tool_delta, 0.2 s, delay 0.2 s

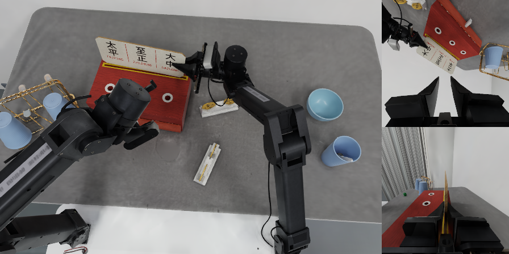R -29 704 503, -98 3 17, 17 0 98, 5. L -141 557 320, -5 63 78, -85 38 -36, 25. Camera 876, 2 92 38, 100 -2 0

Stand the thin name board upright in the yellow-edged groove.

R488500500500500499495 L500500500500500500501
